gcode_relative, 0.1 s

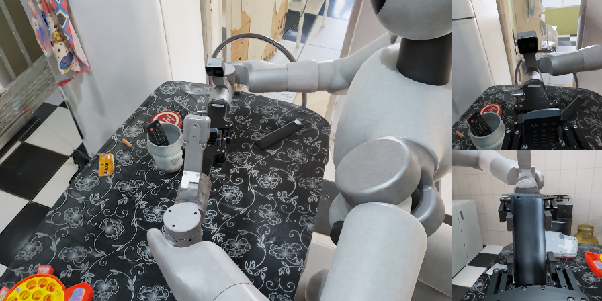R 364 83 265, -32 94 11, 95 32 0, 43. L 353 112 316, 32 -94 -14, -95 -32 0, 39. Camera 68 611 916, 29 -60 -75, -90 -43 -1

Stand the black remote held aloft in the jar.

T1 G91 G1 X0.0 Y-0.3 Z-0.6 A0.0 B0.0 C0.0 S70.6
T2 G91 G1 X0.2 Y0.2 Z0.6 A0.0 B0.0 C0.0 S0.0
